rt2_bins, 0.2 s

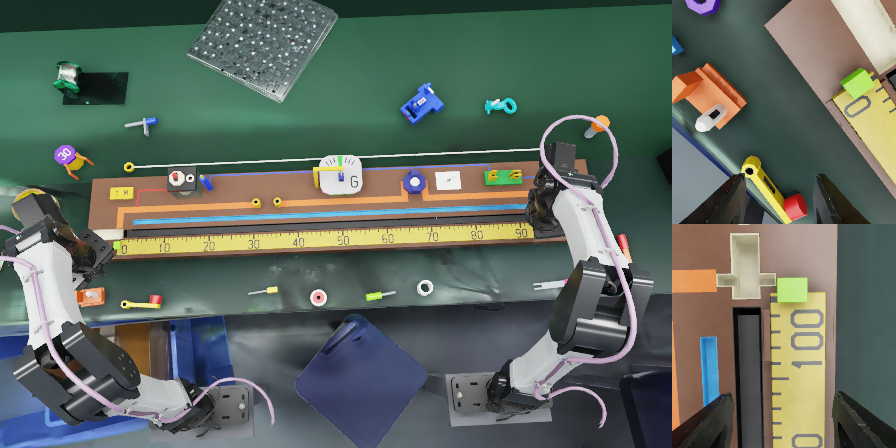R 349 -446 75, 0 -35 -94, -100 1 -1, 48. L 288 504 117, 4 14 -99, 77 -63 -6, 31. Camera 81 24 1084, 27 -1 -96, -5 -100 0

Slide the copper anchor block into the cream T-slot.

0 128 128 128 128 128 128 120 119 139 128 126 124 101 168
